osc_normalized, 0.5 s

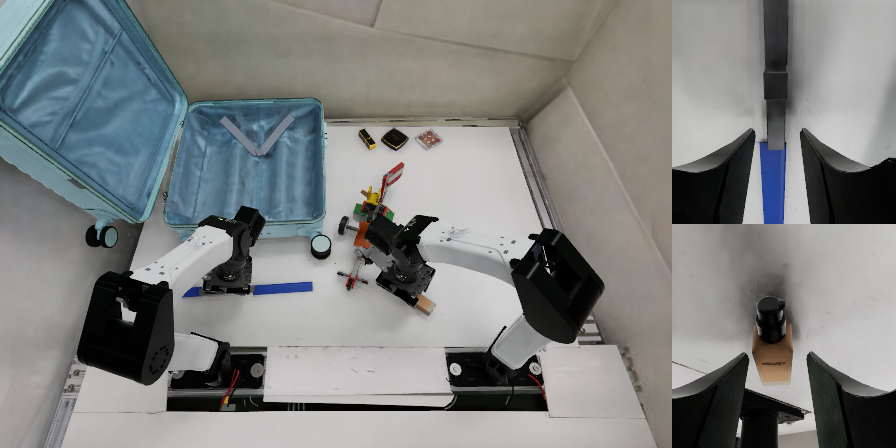R 164 -148 32, -3 -6 -100, 80 -60 2, 49. L 193 278 35, -1 36 -93, 100 6 1, 38. Camera -115 39 850, 51 0 -86, -1 -100 -1

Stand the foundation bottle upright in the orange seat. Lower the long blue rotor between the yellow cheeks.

[-0.001, -0.001, -0.018, -0.006, 0.002, 0.002, -0.04, 0.002, 0.005, -0.015, 0.000, 0.000, 0.000, 0.21]
